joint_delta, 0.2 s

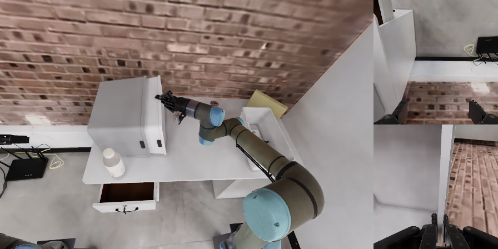R joints 106 -76 99 -187 -53 71, 588 3 264, 56 80 -22, 0 27 96, 9. L joints 73 -127 112 -104 -82 -16, 377 533 228, 49 0 -87, -1 100 -1, 88. Camera 0 -4 850, 58 -16 -80, -9 -99 13

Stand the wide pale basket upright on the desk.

R497497501500502498491
